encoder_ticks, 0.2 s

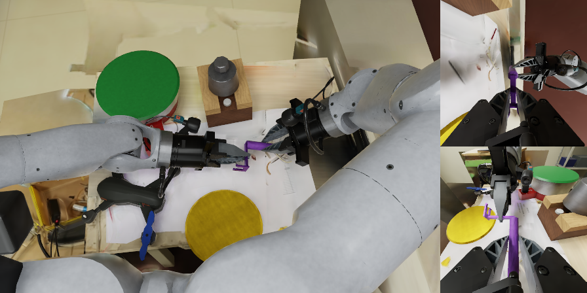R joints 3 -35 -66 -71 69 -39 46, 361 -264 81, 6 76 -65, 100 -8 -1, 17. L joints 32 -79 21 -63 -141 24 -23, 331 -217 88, -9 -95 -30, -2 -30 95, 10. Camera -19 -193 876, 44 3 -90, -8 -99 -7
2077,1646,1302,1243,2837,1604,2574,17,2411,1154,2289,1327,448,2325,1784,10

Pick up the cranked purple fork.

2077,1646,1302,1243,2837,1604,2574,1,2411,1155,2288,1325,447,2323,1786,0
